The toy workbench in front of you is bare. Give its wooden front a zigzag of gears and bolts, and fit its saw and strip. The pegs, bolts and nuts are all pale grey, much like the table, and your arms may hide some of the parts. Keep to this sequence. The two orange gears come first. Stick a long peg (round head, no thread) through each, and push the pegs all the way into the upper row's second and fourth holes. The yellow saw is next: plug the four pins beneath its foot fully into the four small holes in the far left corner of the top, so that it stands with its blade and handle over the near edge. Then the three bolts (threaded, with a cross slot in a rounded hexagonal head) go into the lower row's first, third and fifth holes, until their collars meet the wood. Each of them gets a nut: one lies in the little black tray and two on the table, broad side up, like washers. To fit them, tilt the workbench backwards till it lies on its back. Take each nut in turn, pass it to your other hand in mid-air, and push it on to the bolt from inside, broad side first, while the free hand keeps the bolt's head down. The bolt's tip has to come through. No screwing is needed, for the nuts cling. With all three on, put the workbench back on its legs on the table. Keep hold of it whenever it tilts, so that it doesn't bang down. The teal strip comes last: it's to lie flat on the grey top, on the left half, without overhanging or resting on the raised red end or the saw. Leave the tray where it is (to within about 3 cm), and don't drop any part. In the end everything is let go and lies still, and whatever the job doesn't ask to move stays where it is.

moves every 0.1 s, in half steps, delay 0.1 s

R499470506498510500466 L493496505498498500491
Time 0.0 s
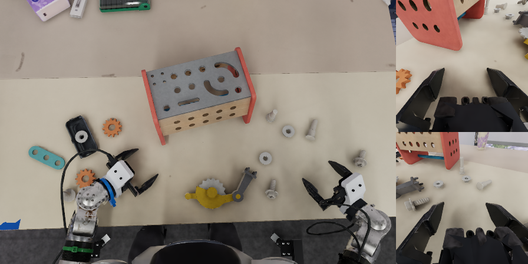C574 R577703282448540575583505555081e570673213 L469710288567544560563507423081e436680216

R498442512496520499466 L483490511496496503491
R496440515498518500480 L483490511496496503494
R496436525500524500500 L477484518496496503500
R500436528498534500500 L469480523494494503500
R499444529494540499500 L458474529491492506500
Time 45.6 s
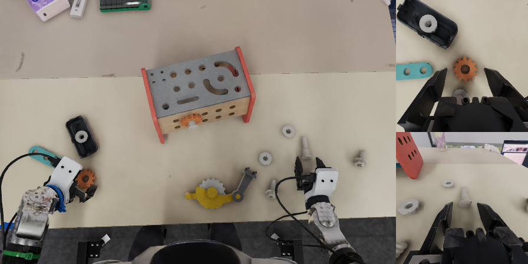C574 R574708291499538593600501501047e579658217 L430709277524587543587500451071e420656216

R501508506 L500512500
R500504502 L498508500
hold
hold
hold
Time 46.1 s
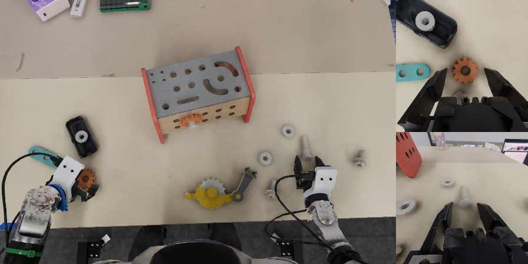C574 R574709292499538592600501501047e578660218 L430711277524587543587500451071e420657216

hold
R500500502500500498460 L500500500500500500460
R500500502500500500460 L500500500500500500460
R500500500500500500467 L500500500500500500460
R502500500500500500476 L500500500500500500460
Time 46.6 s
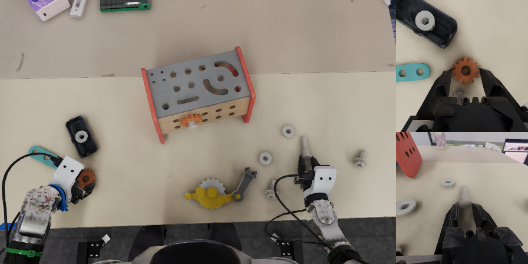C574 R574709292499538592600501501024e578660218 L430711277524587543587500451052e420657216

R502500500500500500476 L500500500500500500460
R502500500500500500476 L500500500500500500460
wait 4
R500486500 L500482500
R500470500 L500464500
R484450499501490504490 L520440501499504484490
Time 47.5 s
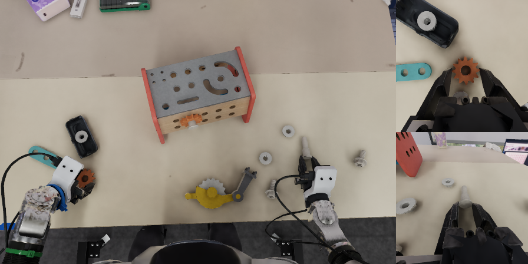C574 R574709292498539592600500502024e579658218 L429709277523587543587501452052e420656216

R467438497501480508490 L541428504499508470490
R453438495502472514490 L554430506500510460490
R445442499505468515490 L558438505499512458490
R445452497503466518490 L559442505499512456490
R444454495503464516490 L556442505499510456490
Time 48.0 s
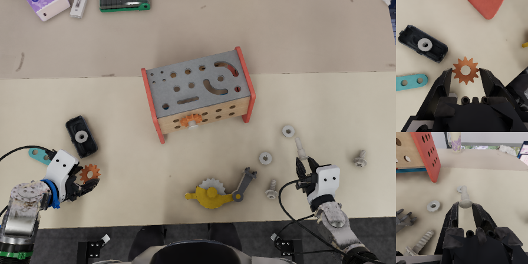C574 R567699289480541589598505520024e581645220 L438696279544579541582482446052e419653217

R446454494503464516490 L557444503497510456490
R446454494503464516490 L557444503497510456490
R447452496503466516490 L561446502497512456490
R446452494503466516490 L563448502497512454490
R449450496503466516490e496480503 L569454501497512454490
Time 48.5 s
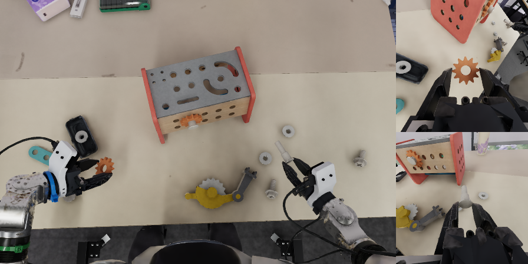C574 R555691285451540577587516546024e581636224 L450684281570561537568459440052e419654221

R449446500506466515490e499494484 L571456499495512454490
R449446500506464513490 L577460498495512454490
R448454492502464512490 L579462499495510454490
R451460488498466512490 L583466499495512454490
R454460489498466512490 L585468499497514458490
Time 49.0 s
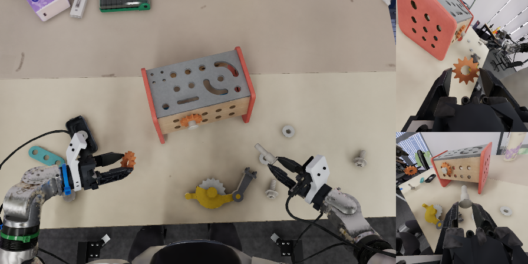C574 R542681283426533559567524570024e581634225 L467675282590532530544437436052e421661227

R470472493500478510490 L562478496497510470490
R471472495500478510490 L564480494495510470490
R467468493500476510490 L572478496497510468490
R471470495499480508490 L566478495500512472490
R468470493500478510490 L568480493497512470490
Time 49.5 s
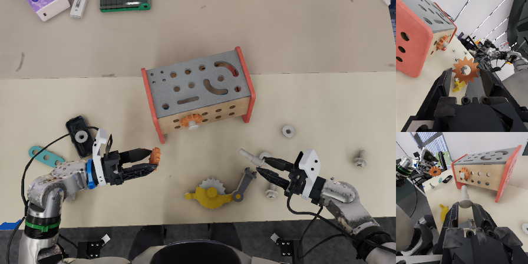C574 R535676281415529543551529581024e580633226 L480671283596513526527429435052e425669232

R464466492500474510490 L574476496499512468490
R471470497500480510490 L566476495499510470490
R477472498499484508490 L560480494500510474490
R477474496501484508490 L556480493500510476490
R477474498501484508490 L556480495500510476490
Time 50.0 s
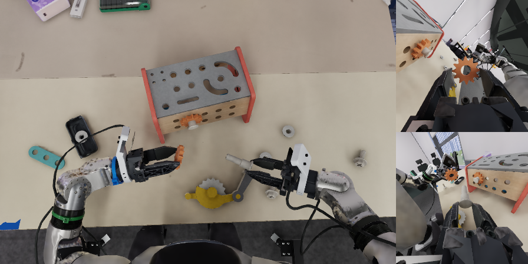C574 R528670278406524526533534588024e580632230 L495667284598490520506425434052e433677236

R480476499501486508490 L544486497499508482490
R482480503501490506490 L538490496499508484490
R485484505501496506490 L532490497500506488490
R487486506503498504490 L528490496500506488490
R487486508 L523490494500506490490
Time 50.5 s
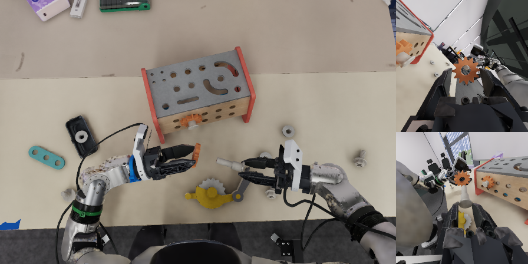C574 R524668277404521517524536590024e579631234 L501666284597481518497425434052e439681238

R487486508503498504490 L523490494500506490490
R487486508 L523488492502506489490
R489486508503498504490 L523488492502508489490
R493486507 L517490493501506494490
R497488507 L513492492501506496490
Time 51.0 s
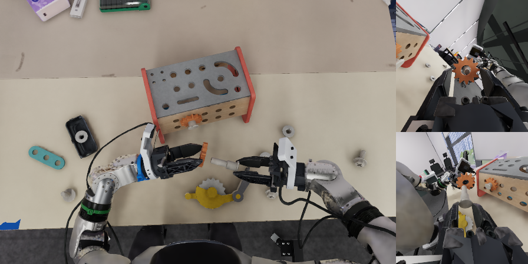C574 R521667278403521514521536591024e578630236 L505665285596475516492425434052e442683239

R501490506 L509492491501506496490
R501492506 L507492491501506496490
R501492506 L507492491501504496490
R501492508 L507490493
R501492506 L507492493
